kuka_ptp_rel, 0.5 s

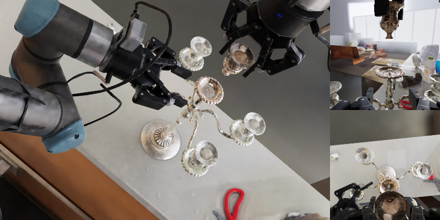R joints 95 -98 88 -80 -90 -142, 414 -249 384, 0 0 -100, -53 -85 0, 51. L joints 34 -53 102 -215 -124 -172, 414 -207 250, 0 -98 -20, -100 0 0, 62. Camera 0 -1 847, 50 -25 -83, 15 -92 36

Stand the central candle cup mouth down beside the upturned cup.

R: GRIP(10.5)
L: PTP_REL {A1 0.76, A2 -0.25, A3 3.35, A4 -6.73, A5 2.00, A6 12.05}
L: GRIP(62.1)
